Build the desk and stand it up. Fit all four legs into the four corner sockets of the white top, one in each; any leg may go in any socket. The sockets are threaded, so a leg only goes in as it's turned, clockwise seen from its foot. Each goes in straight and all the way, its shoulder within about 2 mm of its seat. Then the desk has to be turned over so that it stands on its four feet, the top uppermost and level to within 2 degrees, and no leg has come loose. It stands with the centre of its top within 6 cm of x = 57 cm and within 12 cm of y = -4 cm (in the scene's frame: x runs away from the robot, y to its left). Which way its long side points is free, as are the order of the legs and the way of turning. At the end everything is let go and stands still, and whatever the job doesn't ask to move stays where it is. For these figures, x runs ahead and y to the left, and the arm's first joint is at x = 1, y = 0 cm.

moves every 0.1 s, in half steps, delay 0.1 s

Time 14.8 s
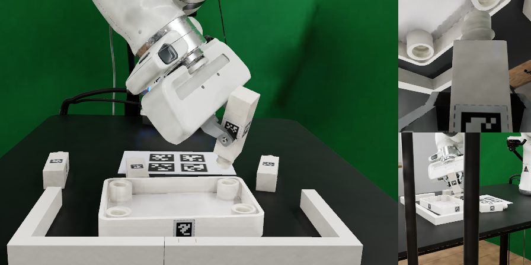C515 R515541405566574486544477587031e480416488

R510496432450492477490
R510498434454496475490
R509502436457498474504
R507502446470498479500
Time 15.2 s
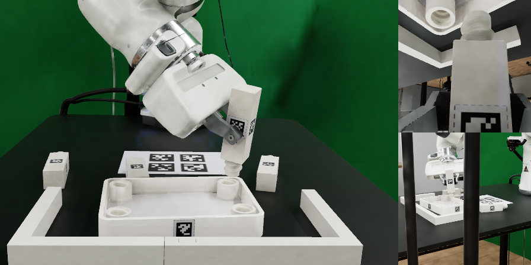C515 R517540399573562473539494592031e476418486

R504510455481500484490
R504514462489500489490
R507516467492502490504
R507516469494502491500
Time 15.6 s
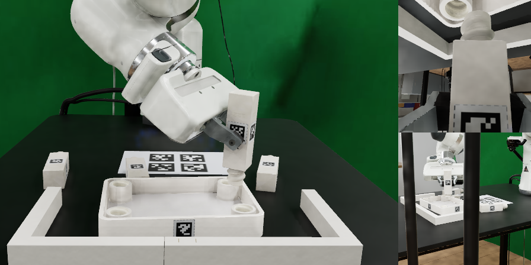C515 R517542397576558470538499592031e473421484

R505518470494502491490
R503516469494502491490
R503510469494502491504
R501506470495502493500
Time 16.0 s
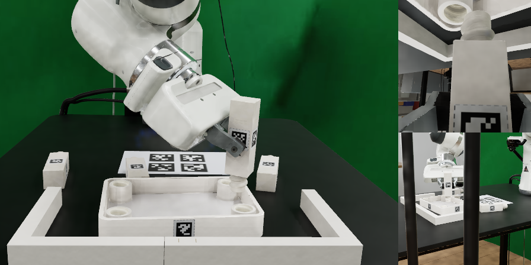C515 R517544397576557469538499593031e472422483

R502502471497502493490
R500502472497502493490
R500502472497502493490
R501502476497502493490
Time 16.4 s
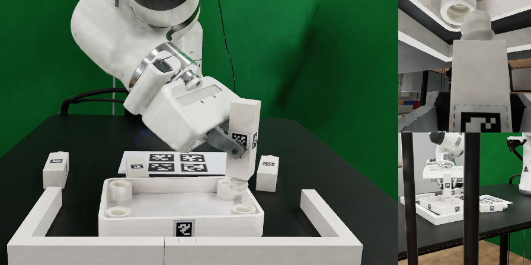C515 R517544395577556469538500593031e471423482

R500504485
R502504493
hold
hold
